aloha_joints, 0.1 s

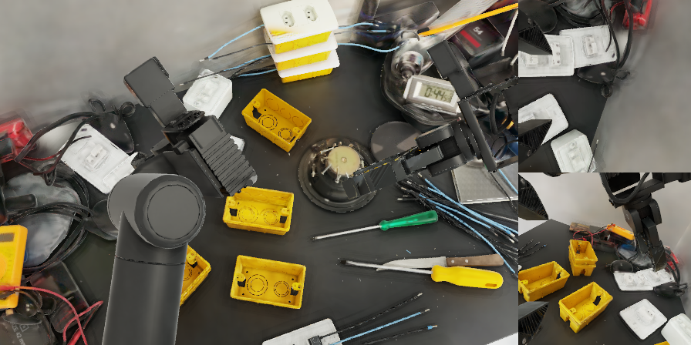R joints -16 -44 8 -100 -88 78 15, 387 -117 188, 9 87 -48, 35 -48 -81, 92. L joints -28 5 -26 -92 73 44 82, 562 109 136, 57 22 -79, 38 -93 1, 77. Camera 164 91 865, 38 -13 -92, -33 -94 0
[-0.488, 0.090, -0.460, -1.600, 1.271, 0.766, 1.431, 0.72, -0.277, -0.761, 0.141, -1.739, -1.543, 1.367, 0.266, 0.85]

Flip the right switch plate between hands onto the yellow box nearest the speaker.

[-0.529, 0.030, -0.499, -1.489, 1.240, 0.714, 1.420, 0.71, -0.292, -0.822, 0.163, -1.648, -1.627, 1.337, 0.294, 0.90]
